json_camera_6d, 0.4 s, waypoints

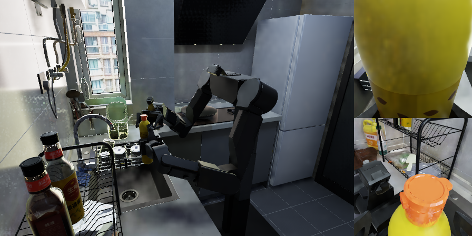R -146 40 976, -26 54 -80, -96 -10 25, 85. L -154 109 1016, -47 -20 86, 88 -17 45, 50. Base. Camera 649, 0 -94 -34
{"right": {"position": [-0.146, 0.040, 0.976], "rotation": [-0.059, -0.835, -0.547, -0.963, -0.097, 0.251], "gripper": 0.085}, "left": {"position": [-0.154, 0.109, 1.016], "rotation": [-0.051, -0.965, -0.257, 0.879, -0.165, 0.448], "gripper": 0.050}, "base": [0.000, 0.000, 0.000]}

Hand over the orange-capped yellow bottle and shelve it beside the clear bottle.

{"right": {"position": [-0.135, 0.021, 1.058], "rotation": [-0.107, -0.830, -0.547, -0.900, -0.154, 0.409], "gripper": 0.085}, "left": {"position": [-0.144, 0.107, 0.978], "rotation": [-0.058, -0.963, -0.262, 0.856, -0.183, 0.484], "gripper": 0.008}, "base": [0.000, 0.000, 0.001]}
